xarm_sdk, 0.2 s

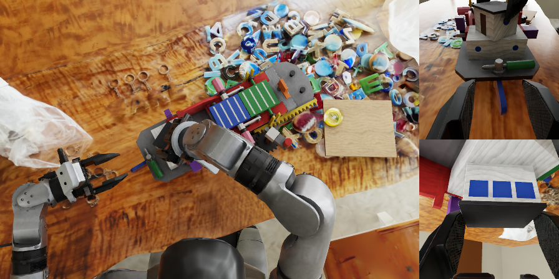R 282 86 138, 22 48 -85, -90 43 1, 57. L 226 187 106, 44 -87 -21, -89 -45 -2, 40. Camera 117 -2 846, 23 1 -97, 4 -100 0
right.set_servo_cartesian([282.1, 85.5, 138.1, 179.2, 31.7, -116.0])
right.set_gripper_position(586)
left.set_servo_cartesian([225.7, 186.9, 105.6, -175.1, -78.0, -68.3])
left.set_gripper_position(415)

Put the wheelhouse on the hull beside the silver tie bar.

right.set_servo_cartesian([281.4, 85.2, 137.3, 179.3, 31.7, -113.5])
right.set_gripper_position(168)
left.set_servo_cartesian([225.7, 186.7, 105.6, -174.9, -78.1, -68.5])
left.set_gripper_position(416)
